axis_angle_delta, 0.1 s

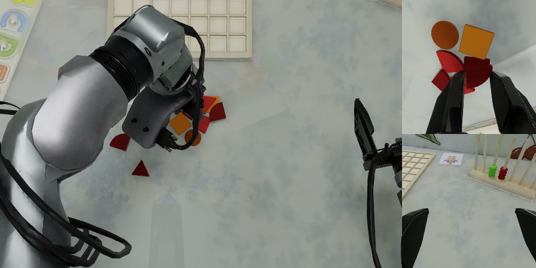R 275 -232 110, 93 19 -32, 20 -98 -1, 82. L 281 31 17, -10 -13 -99, 59 79 -17, 23. Camera 151 5 686, 13 1 -99, 3 -100 0

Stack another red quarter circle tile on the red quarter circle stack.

right position: 0.0 0.0 0.0; rotation: 0.16 0.21 -0.96 0.1
left position: 0.0 0.0 0.6; rotation: -0.66 0.75 0.07 0.2; gripper: 1.5
